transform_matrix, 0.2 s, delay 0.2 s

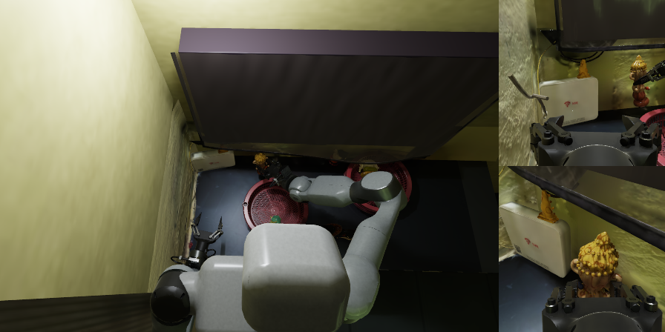R 566 0 158, 59 54 -61, 70 -71 5, 46. L 298 208 204, 95 -16 -26, -16 -99 -1, 89. Camera 18 21 1540, 36 2 -93, 3 -100 -1
right matrix: 0.405 0.702 0.585 0.566 0.452 -0.710 0.540 0.000 0.795 0.045 -0.605 0.158; gripper: 0.046
left matrix: 0.252 -0.164 0.954 0.298 -0.051 -0.986 -0.156 0.208 0.966 -0.009 -0.257 0.204; gripper: 0.089

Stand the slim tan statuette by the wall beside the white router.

right matrix: 0.403 0.669 0.625 0.595 0.359 -0.743 0.564 0.040 0.842 -0.003 -0.539 0.133; gripper: 0.001
